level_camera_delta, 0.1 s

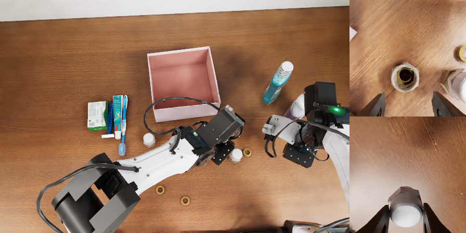R 288 790 219, 1 100 1, 46 -1 89, 30. L 105 837 263, 33 88 34, 72 0 -70, 43. Camera 894, -2 93 37, 100 2 0

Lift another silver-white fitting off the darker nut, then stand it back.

R500500500500500500488 L502484503502499497501
